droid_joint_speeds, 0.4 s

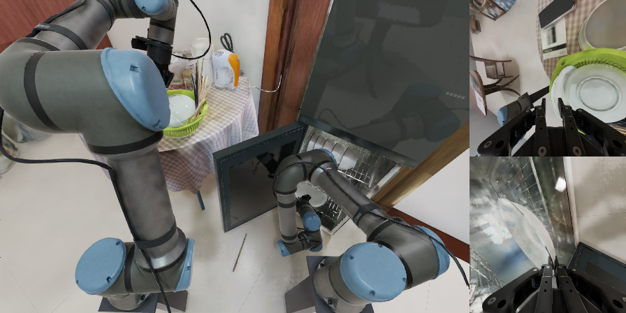R joints -72 -198 -103 75 72 145, 502 -369 109, 72 -8 -69, -47 67 -57, 6. L joints -85 -111 -68 -118 107 -58, 522 296 819, -43 26 -86, 73 -46 -50, 30. Camera -111 -2 1273, 63 2 -78, 2 -100 0

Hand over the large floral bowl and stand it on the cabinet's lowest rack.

[-0.25, -0.46, 0.69, 0.28, 0.08, -0.67, 1.00, 0.00, 0.00, 0.00, 0.00, 0.00, 0.00, 0.66]
